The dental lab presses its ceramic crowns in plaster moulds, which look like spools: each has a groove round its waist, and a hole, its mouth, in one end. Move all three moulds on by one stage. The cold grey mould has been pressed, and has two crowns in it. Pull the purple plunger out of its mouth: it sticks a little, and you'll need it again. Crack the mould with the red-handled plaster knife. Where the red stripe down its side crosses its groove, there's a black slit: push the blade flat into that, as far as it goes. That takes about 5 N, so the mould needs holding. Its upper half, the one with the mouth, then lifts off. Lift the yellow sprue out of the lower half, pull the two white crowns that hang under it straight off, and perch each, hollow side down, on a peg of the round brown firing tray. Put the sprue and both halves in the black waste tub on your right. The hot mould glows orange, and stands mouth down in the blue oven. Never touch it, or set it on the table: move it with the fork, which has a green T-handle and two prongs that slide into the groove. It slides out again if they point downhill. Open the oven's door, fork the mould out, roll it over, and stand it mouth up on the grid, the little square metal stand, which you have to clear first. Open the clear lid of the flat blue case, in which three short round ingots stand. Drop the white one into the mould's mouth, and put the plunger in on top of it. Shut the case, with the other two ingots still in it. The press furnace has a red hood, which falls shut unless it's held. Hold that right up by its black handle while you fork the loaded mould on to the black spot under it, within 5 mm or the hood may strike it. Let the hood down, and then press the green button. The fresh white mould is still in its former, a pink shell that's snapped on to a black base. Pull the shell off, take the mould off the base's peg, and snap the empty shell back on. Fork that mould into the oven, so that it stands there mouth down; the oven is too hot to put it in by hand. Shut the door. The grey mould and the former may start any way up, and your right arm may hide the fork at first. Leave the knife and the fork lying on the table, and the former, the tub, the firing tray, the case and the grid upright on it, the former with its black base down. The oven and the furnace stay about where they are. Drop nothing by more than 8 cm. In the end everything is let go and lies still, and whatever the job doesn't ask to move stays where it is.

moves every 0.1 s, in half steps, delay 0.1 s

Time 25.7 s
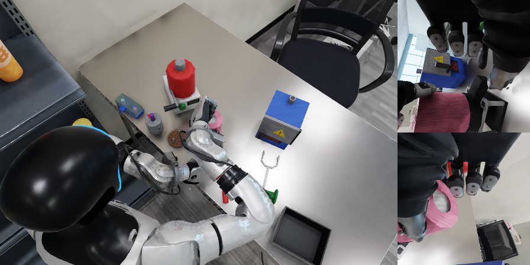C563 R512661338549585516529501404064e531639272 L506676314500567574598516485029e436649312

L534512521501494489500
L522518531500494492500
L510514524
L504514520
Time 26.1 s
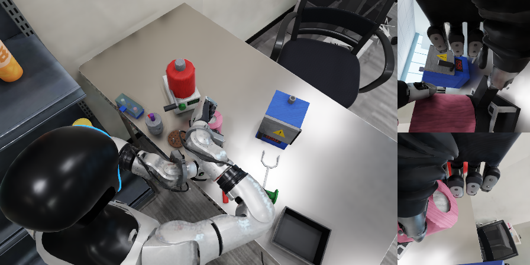C563 R512661338549585516529502404064e531639272 L511677318501566575599511488029e438650311

L501512518
L498512521
L497510518
L498510513
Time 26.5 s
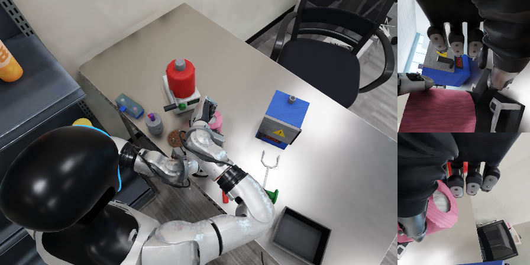C563 R512661338549585516529502404064e531639272 L511678320502567574599510488029e438650311

L498510515
L499510517
L497510518
L498510513
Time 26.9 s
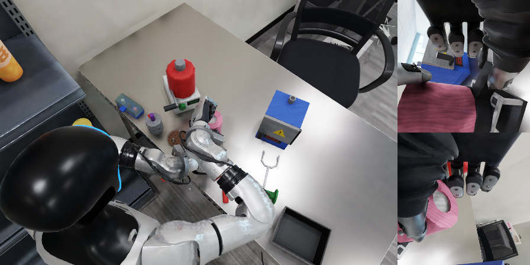C563 R512661338549585516529502404064e531639272 L512680323502567574599510488029e438650311

L499506509
L497504505
L496504501
L496504501
